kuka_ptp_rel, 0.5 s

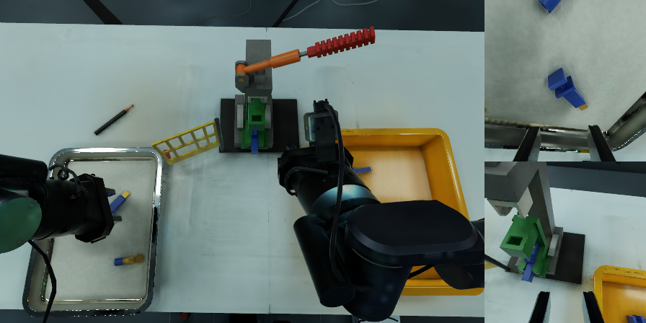R joints -48 -50 78 -133 20 85 -1, 301 -97 158, 75 12 -65, 17 -99 1, 31. L joints 5 34 3 -123 39 81 -35, 203 279 64, 14 -18 -97, 93 36 7, 47. Camera 139 14 612, 29 0 -96, 1 -100 1

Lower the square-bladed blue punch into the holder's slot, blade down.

R: GRIP(32.4)
L: PTP_REL {A1 4.77, A2 -4.44, A3 6.09, A4 -1.19, A5 -1.45, A6 0.14, A7 -16.16}
L: GRIP(48.0)
